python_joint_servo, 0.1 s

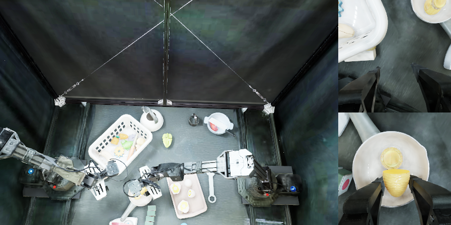R joints -1 31 -2 21 37 -44, -46 86 33, -22 41 -88, 87 49 1, 32. L joints -18 -28 49 10 61 -53, -38 257 117, 9 -20 -98, -86 -50 2, 48. Camera -236 -7 1249, 44 -1 -90, 3 -100 3
right.servo_j([-0.023, 0.534, -0.038, 0.375, 0.652, -0.769])
right.gripper.move(0.032)
left.servo_j([-0.322, -0.495, 0.856, 0.173, 1.058, -0.934])
left.gripper.move(0.048)

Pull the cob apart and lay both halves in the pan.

right.servo_j([-0.023, 0.552, -0.027, 0.385, 0.640, -0.787])
right.gripper.move(0.009)
left.servo_j([-0.324, -0.489, 0.865, 0.173, 1.053, -0.942])
